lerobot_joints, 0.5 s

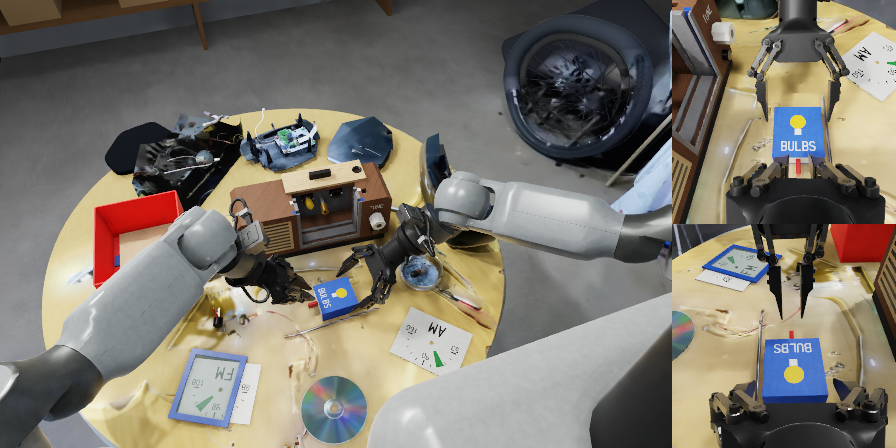R joints -19 49 -36 83 23 -18 -50, 458 13 26, 1 71 -71, 100 -1 0, 89. L joints 0 -42 53 -87 -25 21 52, 459 88 66, 0 -57 -82, -100 1 0, 24. Camera -6 195 891, 58 -20 -79, -33 -94 0
{"right_j1.pos": -19.1, "right_j2.pos": 49.4, "right_j3.pos": -36.2, "right_j4.pos": 83.2, "right_j5.pos": 23.0, "right_j6.pos": -17.6, "right_j7.pos": -50.0, "right_grip.pos": 99, "left_j1.pos": 0.2, "left_j2.pos": -41.9, "left_j3.pos": 52.7, "left_j4.pos": -87.2, "left_j5.pos": -25.0, "left_j6.pos": 20.7, "left_j7.pos": 52.1, "left_grip.pos": 27}

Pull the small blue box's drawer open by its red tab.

{"right_j1.pos": -19.1, "right_j2.pos": 49.5, "right_j3.pos": -36.2, "right_j4.pos": 83.2, "right_j5.pos": 23.0, "right_j6.pos": -17.5, "right_j7.pos": -49.9, "right_grip.pos": 84, "left_j1.pos": 0.2, "left_j2.pos": -41.9, "left_j3.pos": 52.7, "left_j4.pos": -87.2, "left_j5.pos": -25.0, "left_j6.pos": 20.7, "left_j7.pos": 52.1, "left_grip.pos": 27}
